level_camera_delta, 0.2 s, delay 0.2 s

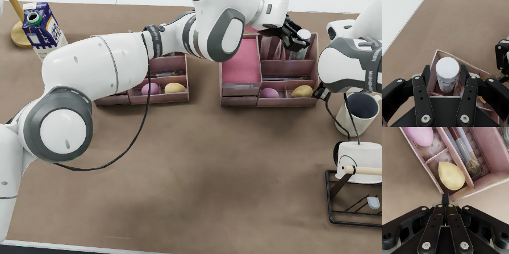R 299 808 562, -17 98 12, 52 -1 85, 0. L 259 732 693, 74 64 18, 23 0 -97, 55. Camera 863, -3 86 50, 100 4 0

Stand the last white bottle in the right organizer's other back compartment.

R500510497499500500501 L500492502500500500507
